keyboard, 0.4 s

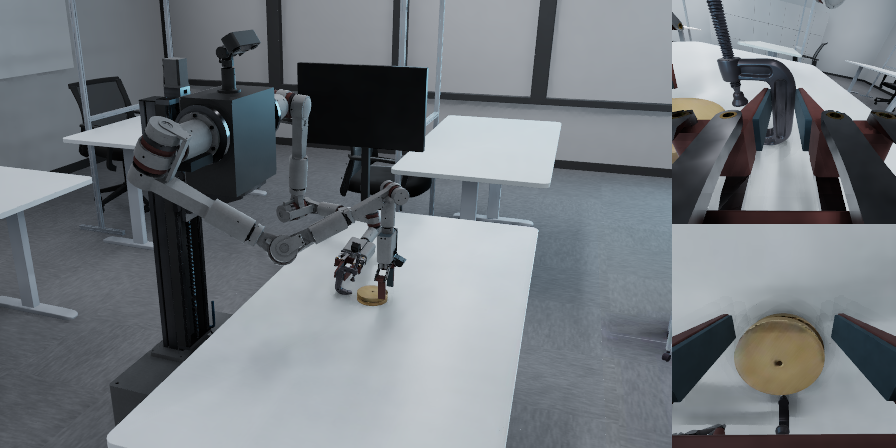R 146 837 1707, 0 100 -1, -34 -1 -94, 78. L 16 804 1766, -37 11 -92, -92 -19 34, 21. Camera 865, 0 34 94, 100 0 0

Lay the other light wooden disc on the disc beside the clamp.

R> r17 x1 L> a1 x21
